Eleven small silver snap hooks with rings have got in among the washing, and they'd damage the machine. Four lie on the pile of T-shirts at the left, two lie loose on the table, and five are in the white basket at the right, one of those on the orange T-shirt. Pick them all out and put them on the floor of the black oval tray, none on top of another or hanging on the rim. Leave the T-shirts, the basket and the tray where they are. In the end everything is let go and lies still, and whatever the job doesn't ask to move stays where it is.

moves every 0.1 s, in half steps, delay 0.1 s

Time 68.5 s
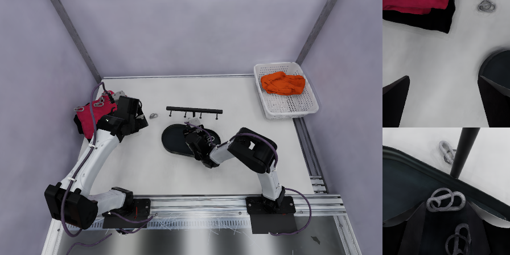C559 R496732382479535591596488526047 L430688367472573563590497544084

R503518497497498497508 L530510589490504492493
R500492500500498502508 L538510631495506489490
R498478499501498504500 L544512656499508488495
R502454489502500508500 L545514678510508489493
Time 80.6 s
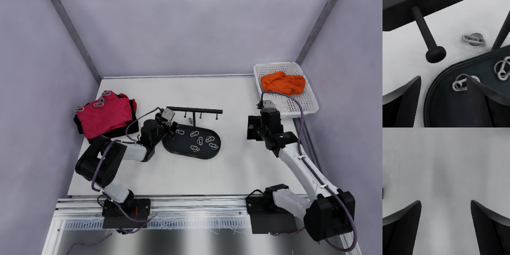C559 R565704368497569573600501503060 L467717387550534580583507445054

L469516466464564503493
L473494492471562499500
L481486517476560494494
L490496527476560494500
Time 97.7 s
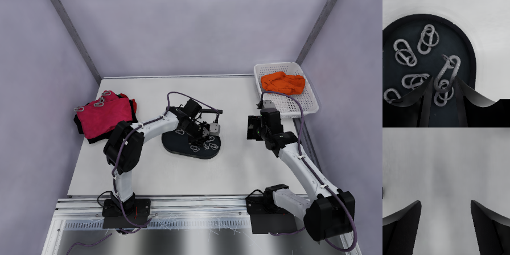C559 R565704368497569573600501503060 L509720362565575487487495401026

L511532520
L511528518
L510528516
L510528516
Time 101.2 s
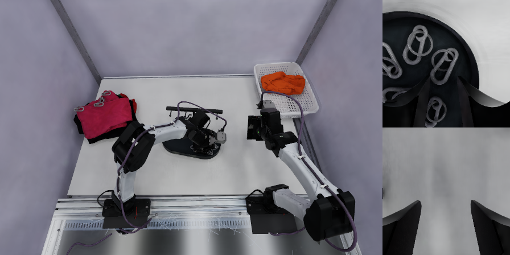C559 R565704368497569573600501503060 L512732359558582494496495400033

L446368507506494490500
L418338510506490490500
L388336523505476488500
L373346529504466485500
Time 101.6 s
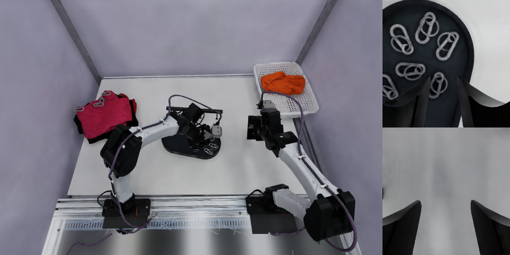C559 R565704368497569573600501503060 L502714362560580501503499400033

L361382530502454483507
L350414526500444482507
L342456520496436484509
L342476520494432485505
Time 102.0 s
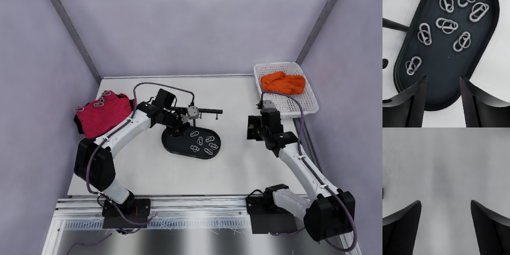C559 R565704368497569573600501503060 L478700370562575523532502405040

L349478531498430484507
L353470546506428482500
L354460558513426485506
L353454565516424488500
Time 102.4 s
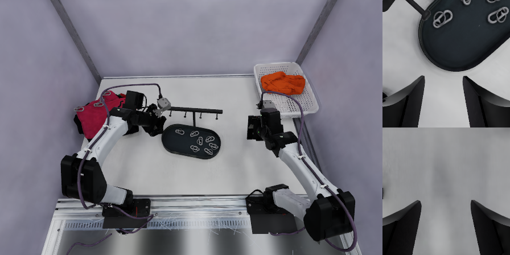C559 R565704368497569573600501503060 L453699375553573544566497425048

L350448569518424491507
L346446570519424493505
L344442571519424495507
L343436575522424499500
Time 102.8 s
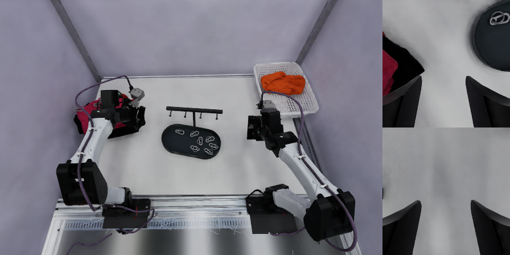C559 R565704368497569573600501503060 L429696383533569564590497456055

L343430581523428501507
L339430582521430503500
L338432578520434505507
L339434576518438506500
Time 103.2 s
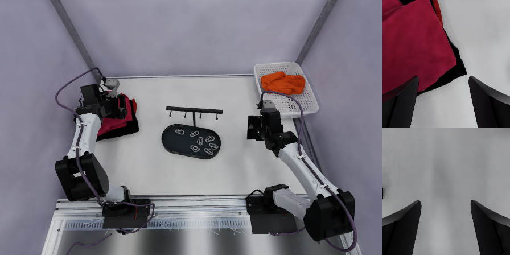C559 R565704368497569573600501503060 L406691393508566575599499490063

L356440570516448506500
L370446567514454507500
L396462556512466507500
L417474549510474506500
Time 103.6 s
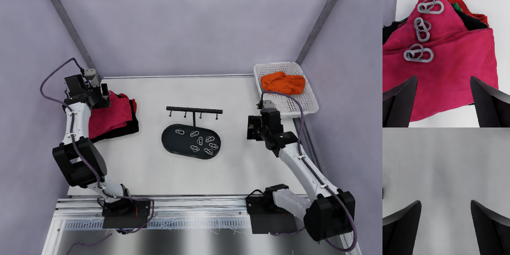C559 R565704368497569573600501503060 L387688402489564576599501513065

L443484536507484504500
L460488528507490504500
L472480519507494504500
L479470515510494506500
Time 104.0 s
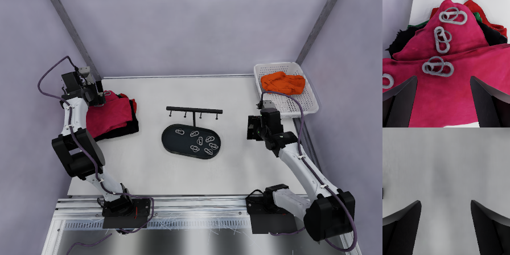C559 R565704368497569573600501503060 L382692405486566574598500519065

L481464515512496505500
L482462512512496505500
L482462512512496505500
L482462512512496505500
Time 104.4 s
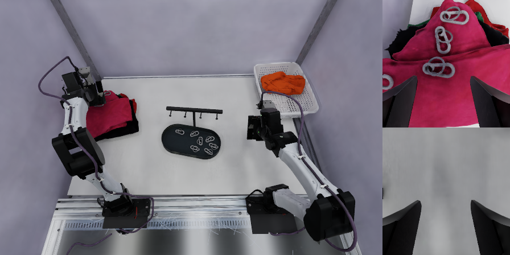C559 R565704368497569573600501503060 L381691405485566574598500519065

L484464512510498506500
L490474509507498504500
L497488503
hold
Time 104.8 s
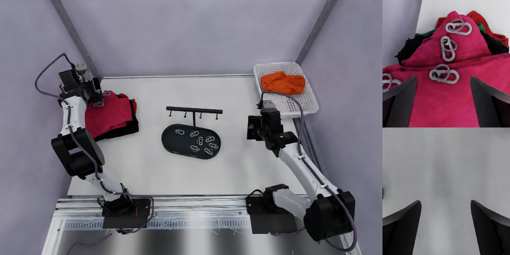C559 R565704368497569573600501503060 L379687407483562577598502521065

L501502498
L503502497
L503502497
L503502497
L503502497
L503502497
L503502497
L501502498
L501502498
L501502496
L501502498
L501502498
L501502498
L501502498
L501502496
L501516496502502500500
L499530496506504501500
L498548500502504500500
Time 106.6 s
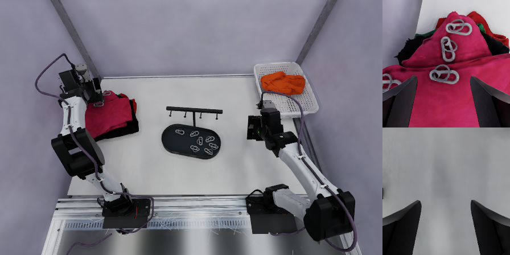C559 R565704368497569573600501503060 L380690406483563576598501521065

L495546512501502498500
L493532520501504498500
L493536522500504498500
L494544518497504497500
